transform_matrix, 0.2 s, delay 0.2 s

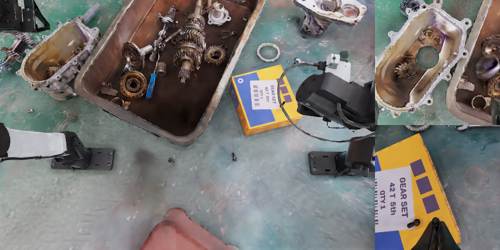R 151 -253 146, 58 7 -81, -9 -99 -14, 5. L 270 441 295, 43 -1 -90, -1 -100 0, 98. Camera -114 6 705, 31 8 -95, 3 -100 -8
right matrix: 0.813 -0.086 0.576 0.151 -0.153 -0.986 0.069 -0.253 0.562 -0.144 -0.814 0.146; gripper: 0.005
left matrix: 0.902 -0.013 0.432 0.270 -0.011 -1.000 -0.008 0.441 0.432 0.002 -0.902 0.295; gripper: 0.098

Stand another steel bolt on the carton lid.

right matrix: 0.608 0.050 0.792 0.152 -0.029 -0.996 0.085 -0.250 0.793 -0.075 -0.604 0.146; gripper: 0.000
left matrix: 0.901 -0.013 0.433 0.270 -0.010 -1.000 -0.008 0.441 0.433 0.002 -0.901 0.295
